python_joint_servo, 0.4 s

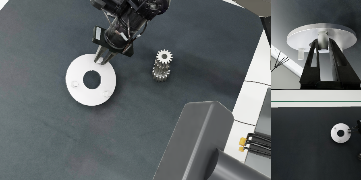R joints 11 100 -86 20 16 79, 464 128 94, 39 43 -81, -80 -28 -53, 13. Camera 253 363 659, 15 -33 -93, -90 -43 0
arm.servo_j([0.190, 1.741, -1.505, 0.348, 0.285, 1.370])
arm.gripper.move(0.013)

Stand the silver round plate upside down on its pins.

arm.servo_j([0.288, 1.681, -1.382, 0.195, 0.217, 1.130])
arm.gripper.move(0.000)
